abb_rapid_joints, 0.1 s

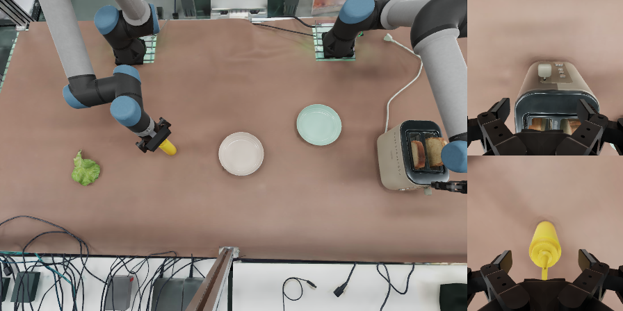R joints -169 -73 103 -119 -90 -38, 526 -289 159, -1 0 -100, 76 -65 -1, 85. L joints -176 -44 44 -78 -88 7, 732 726 227, -20 2 -98, -6 -100 0, 85. Camera 824 43 1046, -25 -4 -97, 1 100 -4
T_ROB_R: MoveAbsJ [-169.2,-73.3,102.9,-119.2,-89.8,-38.5], vmax, fine, tool0;
T_ROB_R: g_MoveTo 84.8;
T_ROB_L: MoveAbsJ [-175.6,-44.2,44.3,-78.3,-88.2,7.5], vmax, fine, tool0;
T_ROB_L: g_MoveTo 84.8;

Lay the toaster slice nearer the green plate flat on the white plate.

T_ROB_R: MoveAbsJ [-169.2,-75.0,101.3,-116.3,-89.8,-38.5], vmax, fine, tool0;
T_ROB_R: g_MoveTo 85.0;
T_ROB_L: g_MoveTo 84.9;
